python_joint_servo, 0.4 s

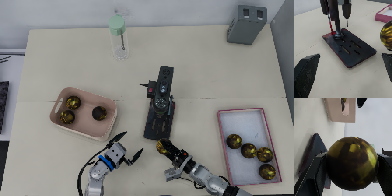R joints -25 -51 56 -22 -42 7 -9, 278 -4 96, 62 77 -12, 13 5 99, 56. L joints 1 29 11 -35 -19 37 -39, 287 108 112, 71 -66 -23, -69 -72 -5, 80. Camera 55 58 1079, 39 0 -92, 3 -100 1
right.servo_j([-0.439, -0.890, 0.982, -0.376, -0.728, 0.120, -0.155])
right.gripper.move(0.056)
left.servo_j([0.018, 0.509, 0.192, -0.619, -0.332, 0.641, -0.672])
left.gripper.move(0.080)

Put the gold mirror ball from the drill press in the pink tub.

right.servo_j([-0.525, -0.827, 1.016, -0.273, -0.779, 0.056, -0.157])
right.gripper.move(0.046)
left.servo_j([-0.004, 0.434, -0.032, -0.581, -0.297, 0.549, -0.702])
left.gripper.move(0.081)
